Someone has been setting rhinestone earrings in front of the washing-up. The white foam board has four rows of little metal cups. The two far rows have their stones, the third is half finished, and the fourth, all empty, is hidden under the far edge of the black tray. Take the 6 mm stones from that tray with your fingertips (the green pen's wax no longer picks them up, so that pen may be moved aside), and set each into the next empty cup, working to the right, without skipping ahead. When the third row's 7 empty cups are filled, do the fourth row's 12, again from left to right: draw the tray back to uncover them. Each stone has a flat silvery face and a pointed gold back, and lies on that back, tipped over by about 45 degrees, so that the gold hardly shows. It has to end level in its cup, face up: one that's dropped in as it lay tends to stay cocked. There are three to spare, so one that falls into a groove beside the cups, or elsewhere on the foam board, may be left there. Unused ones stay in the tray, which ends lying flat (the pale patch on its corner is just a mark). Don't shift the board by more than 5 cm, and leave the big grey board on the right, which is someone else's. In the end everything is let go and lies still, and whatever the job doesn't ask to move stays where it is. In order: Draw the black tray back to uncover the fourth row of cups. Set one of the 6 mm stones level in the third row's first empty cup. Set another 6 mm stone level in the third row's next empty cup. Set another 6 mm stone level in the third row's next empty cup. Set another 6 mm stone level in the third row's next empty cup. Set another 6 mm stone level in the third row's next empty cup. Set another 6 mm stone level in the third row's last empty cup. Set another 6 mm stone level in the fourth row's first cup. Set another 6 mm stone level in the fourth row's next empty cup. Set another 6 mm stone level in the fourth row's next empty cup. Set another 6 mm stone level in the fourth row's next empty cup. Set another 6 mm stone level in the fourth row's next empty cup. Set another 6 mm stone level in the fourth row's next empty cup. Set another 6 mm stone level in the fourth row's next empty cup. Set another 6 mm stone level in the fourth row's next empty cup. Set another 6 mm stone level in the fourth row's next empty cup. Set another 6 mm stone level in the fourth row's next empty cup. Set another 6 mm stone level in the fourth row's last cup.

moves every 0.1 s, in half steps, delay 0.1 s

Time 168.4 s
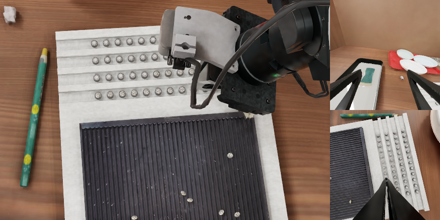C571 R519674320455589505511501599004 L436638314496508600599487505096

R495508492498504520500
R497512486495506520500
R495506488493504517500
R497500486491504513500
R495496488493502512500
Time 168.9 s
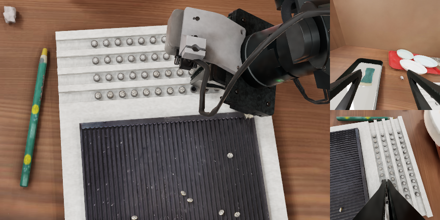C571 R519676321448585508513499599004 L436638314496508600599487505096

R495496488493502510500
R497496490495502508500
R497496490495502508500
R499496492496502506500
R498496494
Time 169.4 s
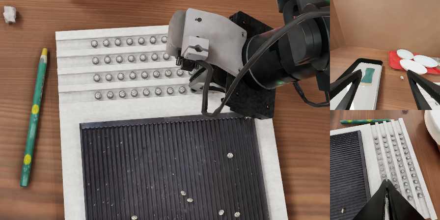C571 R519676320445584507514501599004 L436638314496508600599487505096

R500496498
R500496498
R500496500
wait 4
R500496502
R500496502
R500496502
R500496502
R500496502
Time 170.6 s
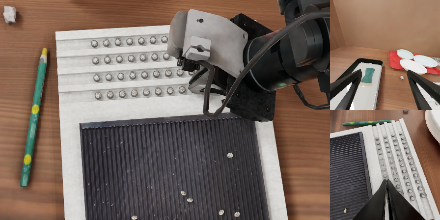C571 R519676319444583506515503599004 L436638314496508600599487505096

hold
hold
hold
hold
R500500502500500500510
R500500502500500500510
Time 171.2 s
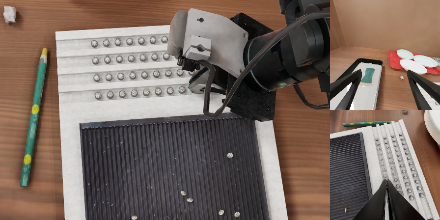C571 R519676320444583506515503599006 L436638314496508600599487505096

R500500502500500500506
hold
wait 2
R500488500501504492500
R500476496499508484500
R503464482498516472500
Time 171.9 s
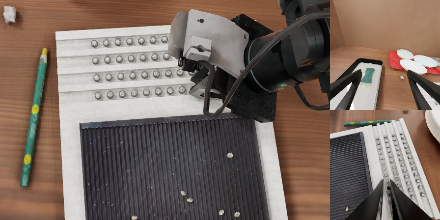C571 R519676318446584505516504599014 L436638314496508600599487505096

R504458472501520464500
R509466457501522462500
R516478447501524462500
R520492451499524466500
R525508438495524465500
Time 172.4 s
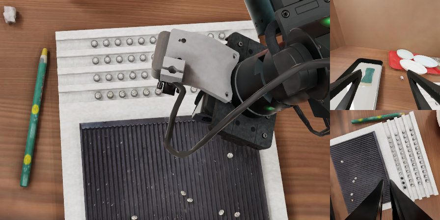C571 R520668308464593506524503597014 L436638314496508600599487505096

R527514428491526463500
R525514432492524467500
R524512444496522472500
R524514452496522474500
R521516455496518476500
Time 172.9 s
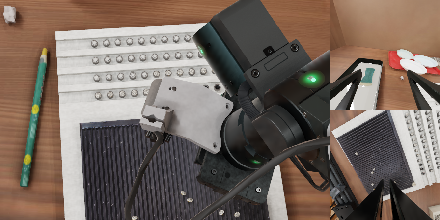C571 R523668294483598503534503594014 L436638314496508600599487505096

R519514465498516480500
R516512471499514482500
R516512475499512484500
R514514479499510484500
R513516481497510484500
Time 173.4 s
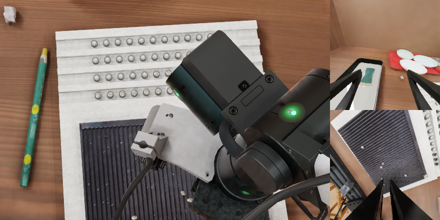C571 R524669287492600501541502591014 L436638314496508600599487505096

R513518483497508484500
R513522483495508482500
R513522485495508482500
R513520489497506486500
R510514495499504490500
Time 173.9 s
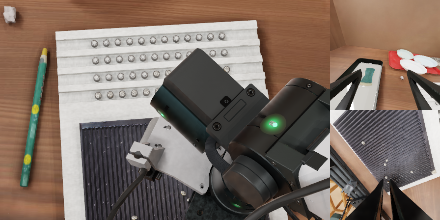C571 R525670284498600499545502589014 L436638314496508600599487505096

R510514497499502490500
R510514497499500492500
R510512497499498492500
R508512497499498492500
R508512497499498492500
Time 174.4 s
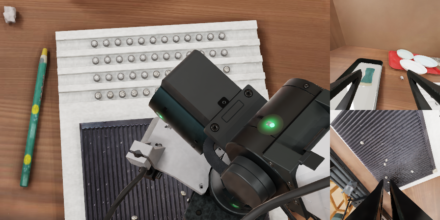C571 R525670284499600499547502589014 L436638314496508600599487505096

R506510496500500494500
R504506498
hold
hold
hold
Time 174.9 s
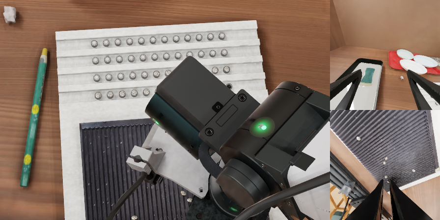C571 R526672283502600498546500589014 L436638314496508600599487505096

hold
R500508498
R500514498
R498518500
R496516504
R496516504
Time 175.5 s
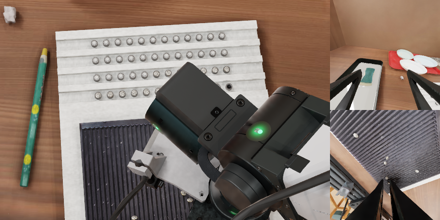C571 R527674283503600498546501589014 L436638314496508600599487505096

R496516504
R496512504
R496508504
R496502504
R496500504
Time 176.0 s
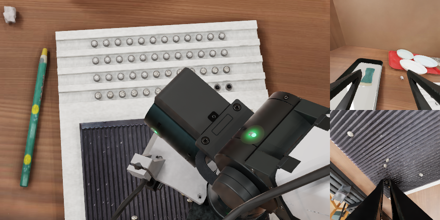C571 R527677283503600498546501589014 L436638314496508600599487505096

R496500504
R496500504
R496500504
R496500504
R498500502
R496498502
R496494504
R496496504
R496498504
R496498504
R496498504
R496498504
R496498502
R496498502
R496498502
R496498502
R496498502
R496496504
R496492504
R496494504
R494496504
R496496504
R496496504
R496496502
R496496504
R496496504
R496496502
R496496502
R496496502
R496494504
R494490504
R494492504
R494494504
R496494504
R496494504
R496494504
R496494504
R496494502
R496494502
R496494502
R496494502
hold
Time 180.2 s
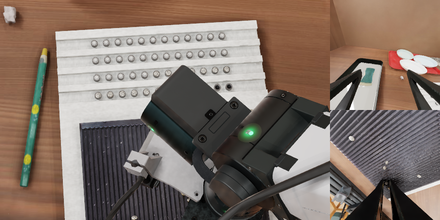C571 R526676284503600498546500589014 L436638314496508600599487505096

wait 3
R504502500
R506504498
R508504499
R508504497
R508504497
R508504497
R508504497
R508504497
R508504497
R508504495
R506504494
R506504496
R504502498
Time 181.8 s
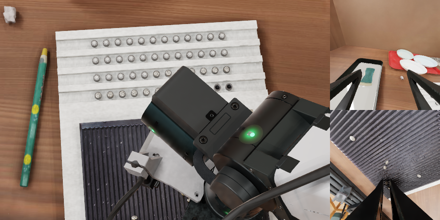C571 R526676283503600499546500589014 L436638314496508600599487505096

hold
hold
hold
hold
R500500500500500500491
R500500500500500500491
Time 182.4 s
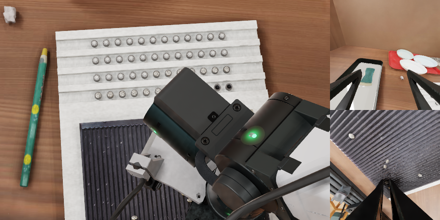C571 R526676283503600498546500589010 L436638314496508600599487505096

hold
hold
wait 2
R500488504504504506506
R499474508507508515500
R496466530512514525500
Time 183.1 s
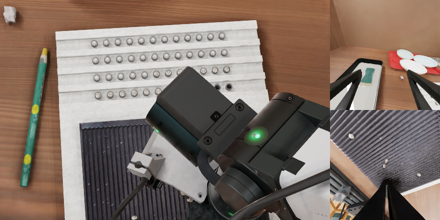C571 R527675284501600500547500588004 L436638314496508600599487505096

R494464548516518531500
R491476564514518531500
R491484570512514529500
R489494561508510525500
R487500563508508523500
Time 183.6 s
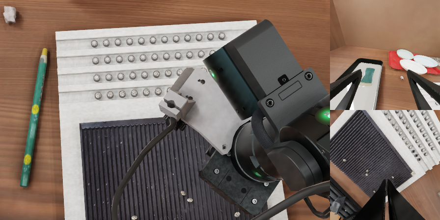C571 R526669298482597516560498580004 L436638314496508600599487505096

R487508567508510523500
R490512559506508521500
R490520549505508518500
R491526539503506516500
R491528533501506514500
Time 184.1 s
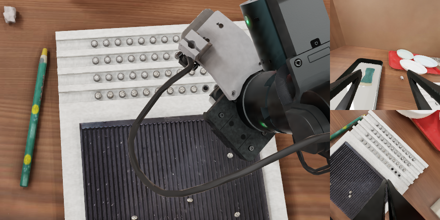C571 R525668313470590531567498574004 L436638314496508600599487505096

R492526525499504512500
R493524519497504512500
R493520512495504510500
R494524504495504510500
R494526500497504510500
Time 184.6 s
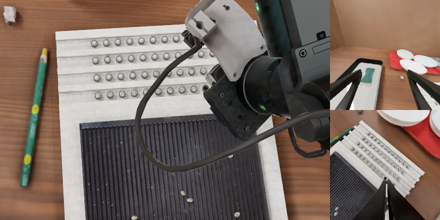C571 R524670320465586536570499571004 L436638314496508600599487505096

R496530496497506510500
R496532494497506510500
R496532496497508510500
R496528494493506508500
R497522492492506505500
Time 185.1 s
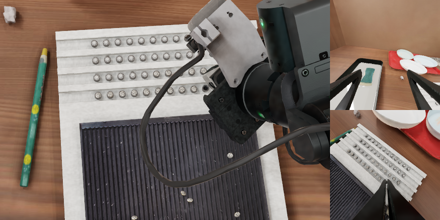C571 R524674321461582542572498570004 L436638314496508600599487505096

R496514494492504505500
R496512496492504503500
R496512496492502503500
R494512496492502503500
R494508498494502504500
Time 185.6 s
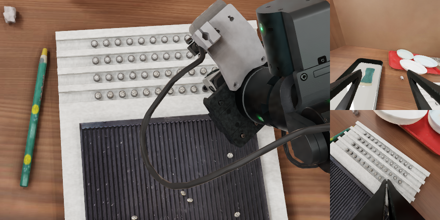C571 R524675321461583541573500569004 L436638314496508600599487505096

R496502500
hold
R498498502
R498498502
R498496504
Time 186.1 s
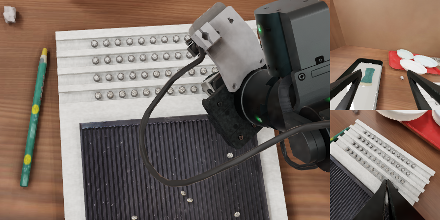C571 R524676320460583539573503568004 L436638314496508600599487505096

R498496504
R498496504
R500496504
R500496504
R498496504
R498496504
R500496504
R500496504
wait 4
R500500500500500500514
R500500500500500500510
